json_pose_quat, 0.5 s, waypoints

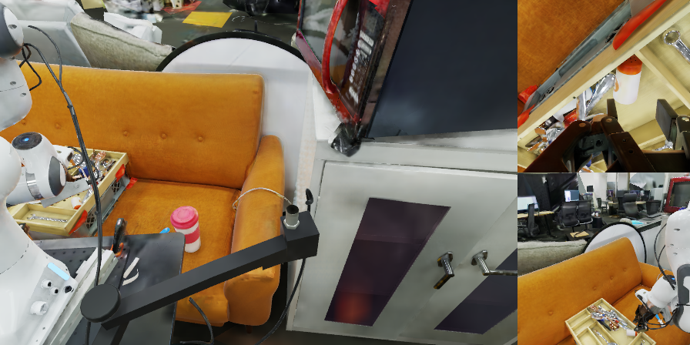R 455 166 258, 31 18 -93, -53 84 -2, 42. Camera -339 -469 1073, 73 -4 -68, -6 -100 0
{"arm": {"position": [0.455, 0.166, 0.258], "rotation": [0.175, -0.275, 0.944, 0.043], "gripper": 0.042}}

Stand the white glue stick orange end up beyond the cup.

{"arm": {"position": [0.475, 0.176, 0.194], "rotation": [0.172, -0.282, 0.943, 0.043], "gripper": 0.041}}
